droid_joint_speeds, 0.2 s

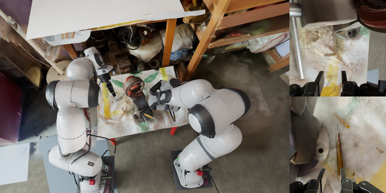R joints 33 -5 -11 -161 29 169 -46, 402 -152 97, 19 19 -96, 64 -77 -3, 28. L joints -20 29 18 -104 -29 95 81, 482 162 129, -54 -34 -77, -76 -19 62, 32. Camera -181 -21 1212, 50 -3 -87, -8 -100 -1

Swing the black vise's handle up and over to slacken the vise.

[-0.05, 0.07, 0.08, 0.04, 0.09, 0.02, -0.07, 0.68, 0.52, 1.18, -0.26, 1.45, -0.17, -0.75, -0.07, 0.64]
